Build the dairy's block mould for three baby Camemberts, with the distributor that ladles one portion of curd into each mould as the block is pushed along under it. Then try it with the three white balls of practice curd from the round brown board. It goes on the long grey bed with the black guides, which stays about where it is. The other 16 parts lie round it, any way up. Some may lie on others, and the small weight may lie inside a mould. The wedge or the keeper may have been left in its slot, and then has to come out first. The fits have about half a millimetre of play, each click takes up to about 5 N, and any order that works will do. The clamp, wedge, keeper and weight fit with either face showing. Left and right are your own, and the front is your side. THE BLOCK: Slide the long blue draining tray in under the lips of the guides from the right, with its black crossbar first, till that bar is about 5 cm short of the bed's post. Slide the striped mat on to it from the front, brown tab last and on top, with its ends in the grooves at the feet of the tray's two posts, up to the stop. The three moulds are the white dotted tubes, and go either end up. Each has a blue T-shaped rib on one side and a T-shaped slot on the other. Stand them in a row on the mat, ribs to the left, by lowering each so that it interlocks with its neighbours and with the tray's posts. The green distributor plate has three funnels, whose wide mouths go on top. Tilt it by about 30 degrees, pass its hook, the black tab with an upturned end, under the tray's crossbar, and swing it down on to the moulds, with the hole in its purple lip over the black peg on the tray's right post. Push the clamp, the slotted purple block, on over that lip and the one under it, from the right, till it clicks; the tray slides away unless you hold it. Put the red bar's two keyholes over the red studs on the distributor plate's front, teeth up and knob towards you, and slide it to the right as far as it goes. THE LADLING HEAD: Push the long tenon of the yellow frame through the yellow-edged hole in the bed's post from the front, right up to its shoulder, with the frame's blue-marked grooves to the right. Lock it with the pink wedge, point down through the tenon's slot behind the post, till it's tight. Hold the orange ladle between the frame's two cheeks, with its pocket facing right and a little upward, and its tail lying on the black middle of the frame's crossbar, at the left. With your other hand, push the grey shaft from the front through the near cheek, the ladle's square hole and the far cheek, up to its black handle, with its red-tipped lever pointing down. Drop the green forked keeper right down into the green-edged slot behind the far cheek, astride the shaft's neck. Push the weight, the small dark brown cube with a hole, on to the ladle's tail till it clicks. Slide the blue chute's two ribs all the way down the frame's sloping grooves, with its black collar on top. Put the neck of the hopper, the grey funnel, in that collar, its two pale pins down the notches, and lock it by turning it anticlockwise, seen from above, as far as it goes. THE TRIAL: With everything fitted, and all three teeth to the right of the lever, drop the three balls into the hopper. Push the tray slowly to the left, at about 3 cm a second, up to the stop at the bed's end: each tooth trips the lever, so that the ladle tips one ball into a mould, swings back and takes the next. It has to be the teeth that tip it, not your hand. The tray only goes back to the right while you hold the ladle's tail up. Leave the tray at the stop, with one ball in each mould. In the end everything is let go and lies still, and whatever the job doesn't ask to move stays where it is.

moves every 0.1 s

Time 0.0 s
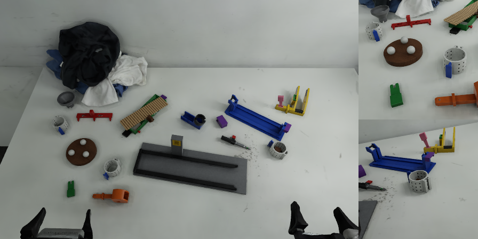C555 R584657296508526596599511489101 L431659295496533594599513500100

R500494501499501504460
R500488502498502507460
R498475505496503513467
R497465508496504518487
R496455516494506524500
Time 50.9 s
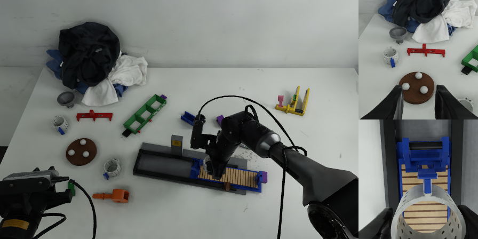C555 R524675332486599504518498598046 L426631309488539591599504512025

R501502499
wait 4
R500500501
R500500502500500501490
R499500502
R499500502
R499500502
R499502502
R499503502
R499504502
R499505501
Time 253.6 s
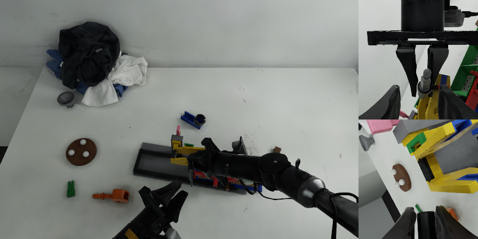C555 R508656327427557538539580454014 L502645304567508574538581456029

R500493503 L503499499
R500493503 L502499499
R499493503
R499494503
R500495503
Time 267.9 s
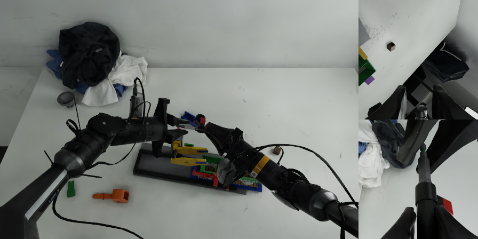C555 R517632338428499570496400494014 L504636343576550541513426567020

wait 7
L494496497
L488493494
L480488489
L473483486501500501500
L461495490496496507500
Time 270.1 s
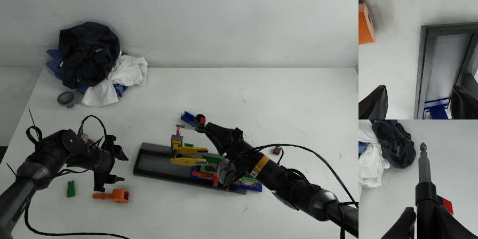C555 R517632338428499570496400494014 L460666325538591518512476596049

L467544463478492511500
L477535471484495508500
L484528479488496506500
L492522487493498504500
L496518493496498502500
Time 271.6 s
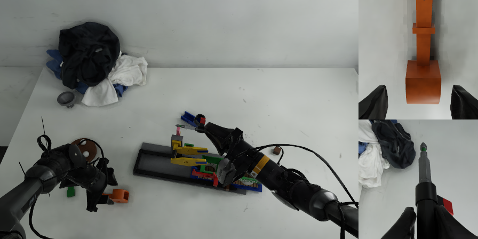C555 R517632338428499570496400494014 L450682313526596498505500600049

hold
L499504501
L498508502500499501500
L500513502
L503516501
L505518501
L507519500
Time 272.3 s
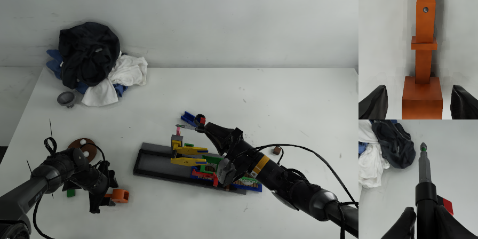C555 R517632338428499570496400494014 L450688313525597498503501600049

L507514501
L506510501
L504505501
L503503500
L503502500
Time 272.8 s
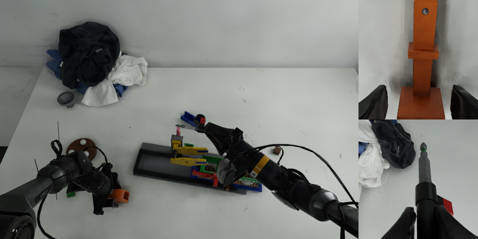C555 R517632338428499570496400494014 L451692314525597499502501600049

L503501500
L503500500501502499469
L503500499501502499469
L502500499501502499482
L502499500500501500490
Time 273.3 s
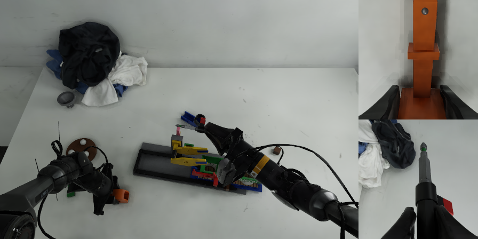C555 R517632338428499570496400494014 L452692314526597499503500600030

L501499500500501500490
L501499500500500500490
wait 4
R499497500499500503490 L499492500
R497495501498501505490 L498484500
R496493501496501508490 L497473503500497500490
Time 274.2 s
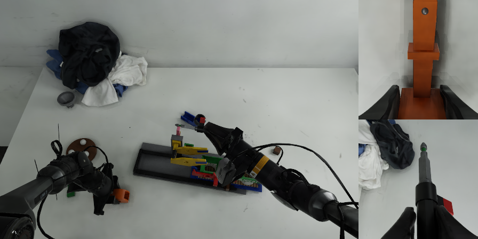C555 R517632338428498570499400496014 L452690313526597499503500600030

R495492502496501509490 L495465505500495500490
R495491503495502510490 L488475515500486501490
R495491503495502510490 L481488524500478501490
R495490502495502511490 L475499530500472500490
R495489502494502512490 L472505532500470500490
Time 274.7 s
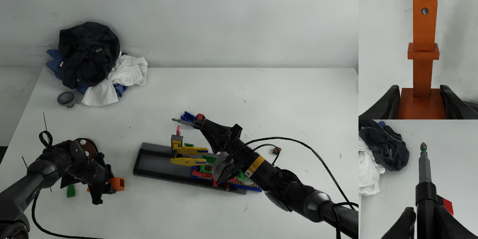C555 R515629338431494572512401503014 L448684320526597503482501598030

R495486502494502514490 L474506529500473500490
R495484501494503515490 L477505526501475500490
R496482500493503517490 L481508520501481500490
R496481499492503518490 L485512516501485500490
R497478498491503521490 L489514511501491500490
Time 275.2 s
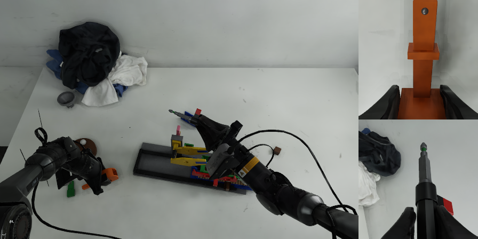C555 R512625338436488576533407513014 L442688327523597509457501590030

R498474497492503523490 L492514508501495500490
R500471495491503526490 L494509505501497500490
R501469493490502527490 L495505502
R502470492489502529490 L495502501
R503471491487502531490 L495501501
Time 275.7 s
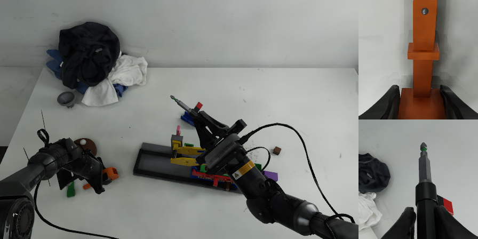C555 R511616336445480581563427525014 L441691329523597511455501589030

R503477491486502531490 L495501501
R503482492485502531490 L495501501
R502490493483502530490 L496501501
R501496493482502529490 L498501500
R500504493481502528490
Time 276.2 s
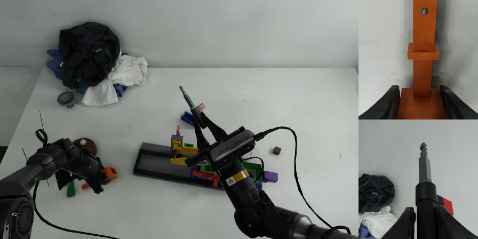C555 R511614333457481588587466535014 L440691329523597511454501589030

R499509492480502528490
R497515491479503527490
R495522491478503525490
R493529489477504523490
R493533486476505523490
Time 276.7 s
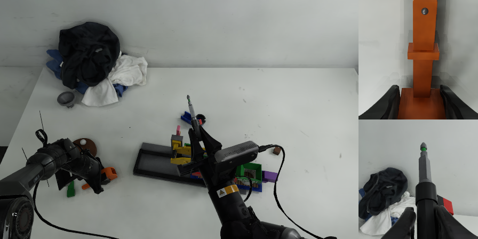C555 R509622329467495594594511533014 L440691329523597511454501589030

R492538482475506522490
R493541479475507521490
R492547475474508519490
R492551471474509518490
R491552470476509513490
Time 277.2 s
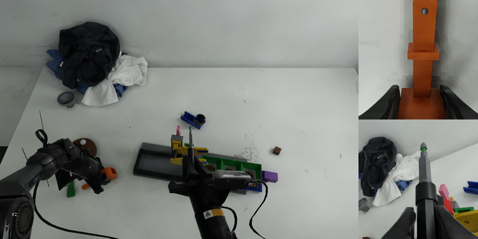C555 R506640318477522595588547511014 L440691329523597511454501589030

R491552471479509510490
R490547476484508505490
R490542479488507502490
R491535484491505500490
R491530487493503499490
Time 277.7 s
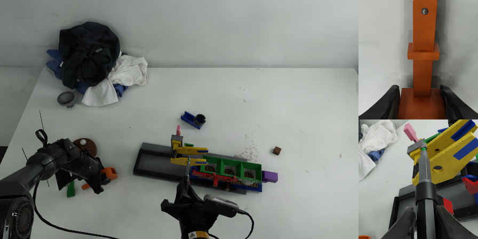C555 R503659309486540591584553490014 L440691329523597511454501589030

R492525489495502498490
R492521491496502498490
R493518495497501498490
R494516500497501498490
R496510505
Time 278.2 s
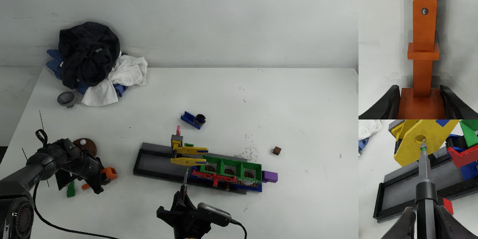C555 R501667306490545589584551483014 L440691329523597511454501589030

R497506508
R498503507
R497502505
R495502503499497499490
R495501502500497499490
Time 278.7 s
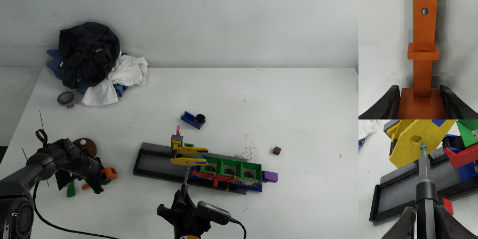C555 R502668308492546589584551482014 L440691329523597511454501589030

R495501502500497499490
R495501502500497499490
R496501502
R497501501
hold
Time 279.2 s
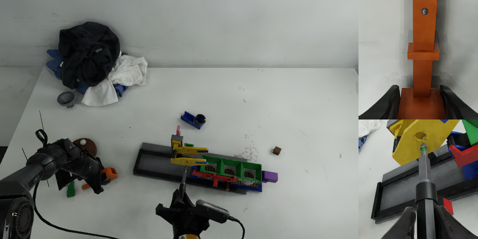C555 R500668308490546588585551483014 L440691329523597511454501589030

hold
hold
hold
L500502500
L500503500
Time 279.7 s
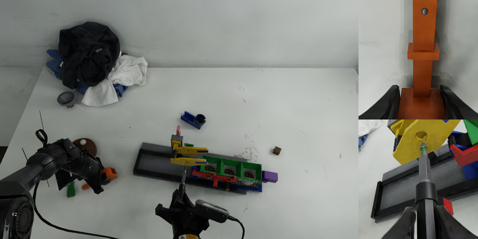C555 R500668308490546588585550484014 L440691329523597511454501589030

L501505500
L501505500
L501505500499500500490
L500505500
L500504500
L500504500
L500500500
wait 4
L500499501
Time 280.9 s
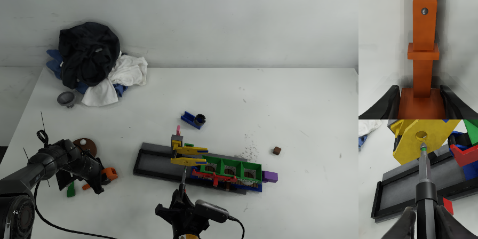C555 R500668308490546588585550484014 L440692329523597511453501588030

hold
hold
L500499499501500500515
L501499499501500500515
L501500499501500500511
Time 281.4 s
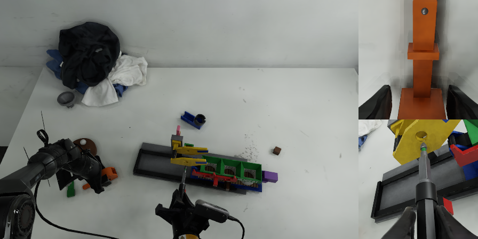C555 R500668308490546588585550484014 L440692329523597511453501588043

hold
hold
hold
hold
L500498502
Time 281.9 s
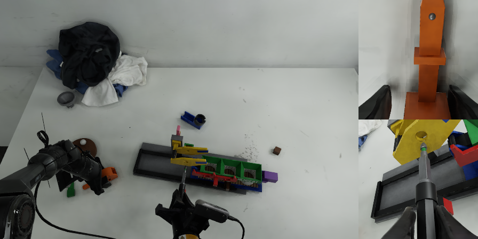C555 R500668308490546588585550484014 L440693328523597511453501588044

L500498502
L500498501
hold
hold
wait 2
L498492499
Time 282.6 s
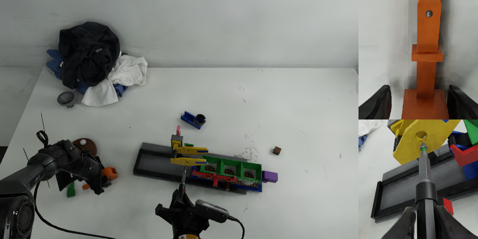C555 R500668308490546588585550484014 L440692329523597512453500588044

L495484497
L492474494500500498500
L490468491499501495500
L490466493503503488500
L491467497507505482500
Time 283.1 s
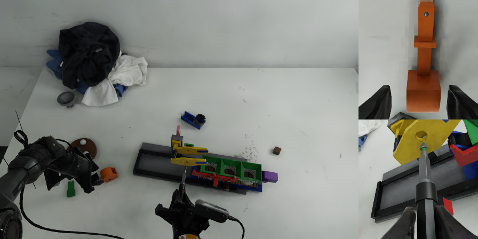C555 R500668308490546588585550484014 L437683327527595514453501588044

L493467502513505478500
L494467506518505478500
L497477504516503479508
L499489498512502480508
L504501493506501483505
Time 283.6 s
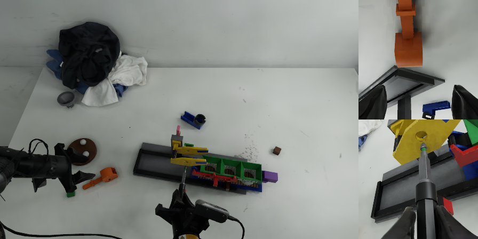C555 R500668308490546588585550484014 L433672329554578532455495589051

L506511492503500484500
L509515495500500489500
L510515498499500492500
L508509500499501495500
L504506500499501497500
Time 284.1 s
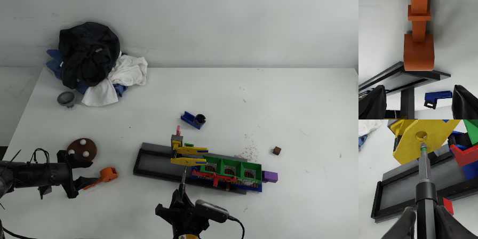C555 R500668308490546588585550484014 L435676327562571534454499589052

L503504500
L503503499
L502503499
L502503499
L502502500
L502501500
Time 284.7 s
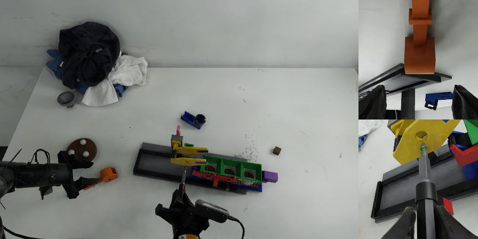C555 R500668308490546588585550484014 L435677327563570533454500589052

L502500500
hold
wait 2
L505502502
L508506504
L511510506
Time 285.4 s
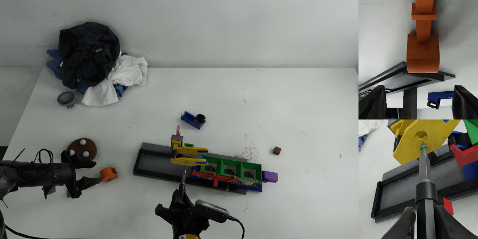C555 R500668308490546588585550484014 L438678328565569532455501589052

L510514507
L510516507
L510517507
L507514505
L504511504
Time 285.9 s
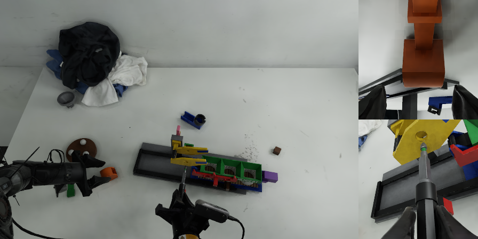C555 R500668308490546588585550484014 L443683330565569532455501589052

L501507502
L500505501
L499504500
L498504499
L498504499500499502467
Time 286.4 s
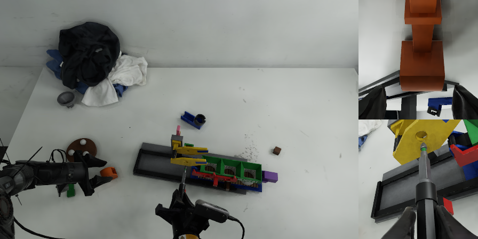C555 R500668308490546588585550484014 L444683331565569532455500589052

L498504499500498502467
L498503499500499501480
L498502499500499501490
L498502499500500501490
L499502499500500501490
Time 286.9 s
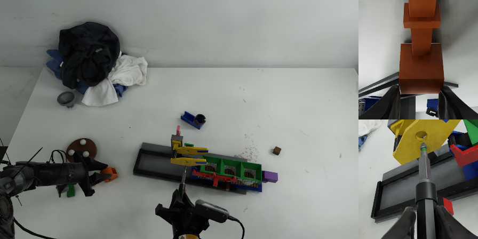C555 R500668308490546588585550484014 L443684331564569533454500589030

L499501499
L499501499
L499501499
L499501499
L499501500
L500491500500500500490
L502482500501501498490
L504471500
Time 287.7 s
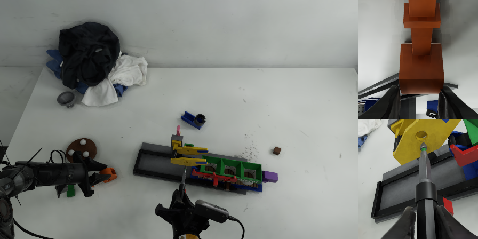C555 R500668308490546588585550484014 L443683330563571533454500589030

L507460500501502498490
L526454499503509500490
L543453497504516502490
L560453496505522503490
L566453496506524504490
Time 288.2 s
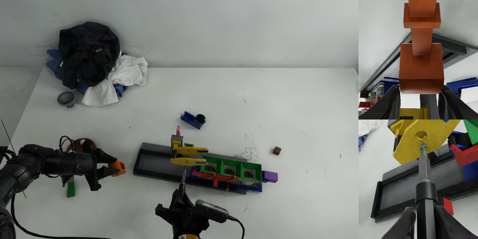C555 R500668308490546588585550484014 L456669330564573525469494595030

L569455498506523504490
L569457500506523504490
L570459501506521503490
L570461502506520503490
L570466502505518502490
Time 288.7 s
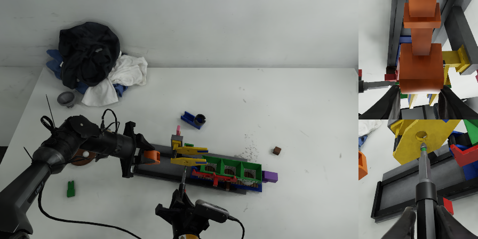C555 R500668308490546588585550484014 L484655331564576514499483599030

L569471503504517502490
L560477502504514501490
L552481501503512501490
L538487501502508500490
L530492501502506500490
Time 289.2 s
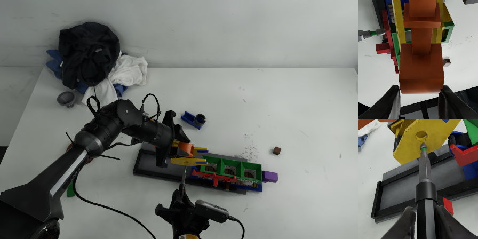C555 R500668308490546588585550484014 L505649333564577508515477596030

L518498499501504499490
L511503499500503499490
L506500500
L504498500
L504496499
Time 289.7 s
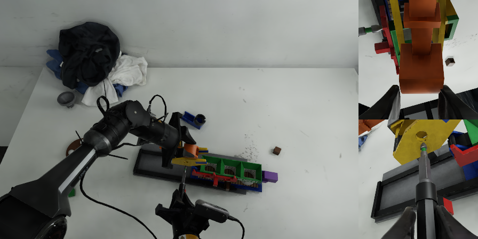C555 R500668308490546588585550484014 L508651333564577507517477596030

L504496499
L504496499
L504496499
L504496499
L503496499
L502496499
L501497499
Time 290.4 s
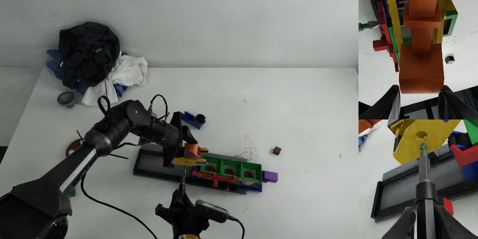C555 R500668308490546588585550484014 L509651333564576507517477596030

L500498499
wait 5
L498499501
L496499502
L495499502
L495499503
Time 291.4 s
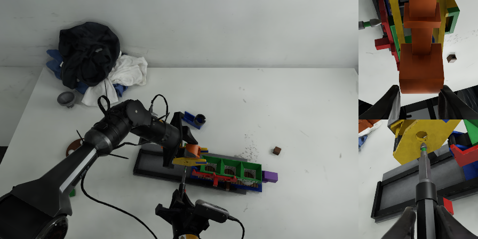C555 R500668308490546588585550484014 L509651333565576505519477596030

L494499504500500500490
L494499505
L495501505
L496503505
L497504505
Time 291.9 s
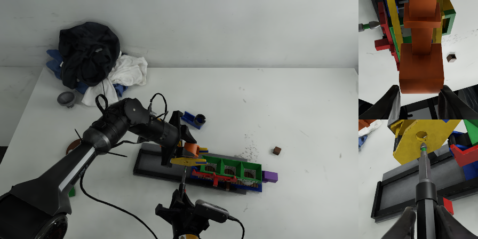C555 R500668308490546588585550484014 L508650333565576505520477595030

L497505504
L497505504
L497505504
L496505503
L496505503
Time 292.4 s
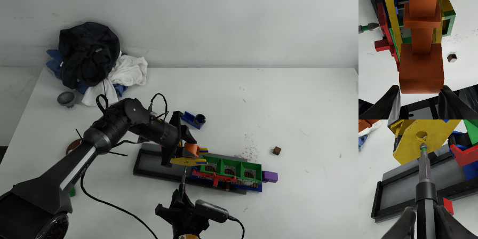C555 R500668308490546588585550484014 L508651333565576505520477595030

L496505503
L496505502
L496505502
L497504502
L498502502
L499502502
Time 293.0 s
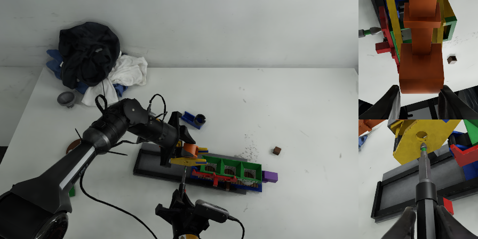C555 R500668308490546588585550484014 L508651334565576505519478595030

L499502502
L500502501
L500501501
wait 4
L500499499
L499499498
L499499498
L499499498
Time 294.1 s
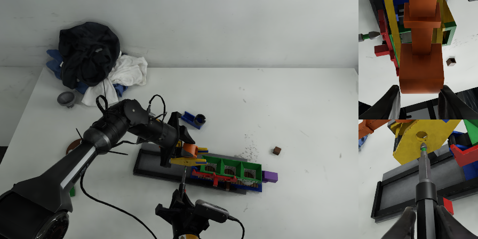C555 R500668308490546588585550484014 L507652334565576505519478596030

L500498497
L500498497500500501490
L499499497499500501490
L498499498497500501490
L498499499496500501490
L500498500495500501490
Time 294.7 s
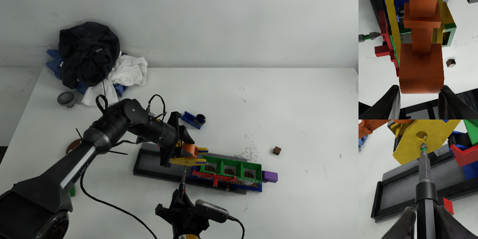C555 R500668308490546588585550484014 L507652334564577504518479596030

L500499500495500501490
L500500500494500501490
L499500500494500501490
L499501500494500501490
L500501500494500501490
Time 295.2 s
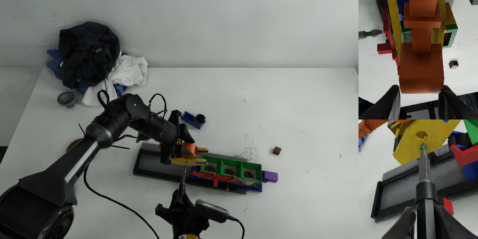C555 R500668308490546588585550484014 L507652335563577500518485597030

L500501500494500501490
L500502500494500502490
L499502500494500502490
L499502500494500501490
L499502501494500501490
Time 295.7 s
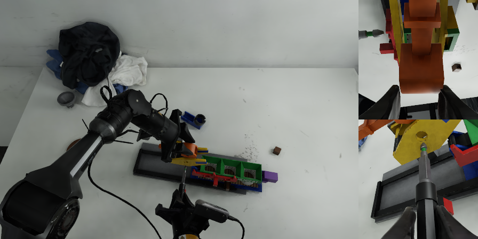C555 R500668308490546588585550484014 L507653335562578495518491598030

L499503501494500501490
L500504501494500501490
L500505501494500501490
L500505501494500501490
L500506501496500501490
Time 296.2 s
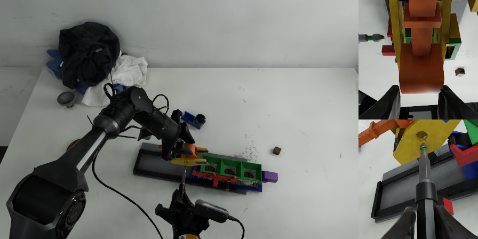C555 R500668308490546588585550484014 L508655336562578490518498598030

L500507502
L499507501
L499508501
L499508501
L499510500
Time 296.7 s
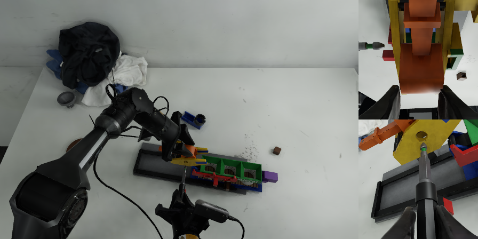C555 R500668308490546588585550484014 L507657336561578489518499598030

L500509500
L500507500
L501505500
L501504500
L501503500
